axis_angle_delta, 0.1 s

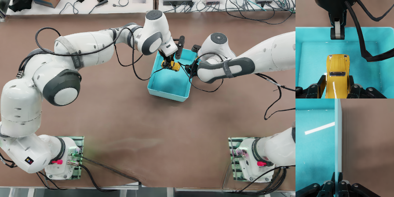R 428 -215 81, 1 13 -99, -25 -96 -13, 5. L 466 -85 155, -9 -30 -95, -96 27 1, 43. Camera -65 20 1048, 34 3 -94, 1 -100 -3

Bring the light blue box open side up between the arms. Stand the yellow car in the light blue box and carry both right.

right position: 0.4 -0.1 -0.5; rotation: -0.35 -0.70 -0.63 1.4; gripper: 0.0
left position: 0.0 0.1 -1.4; rotation: 0.87 0.04 0.49 0.1; gripper: 0.2
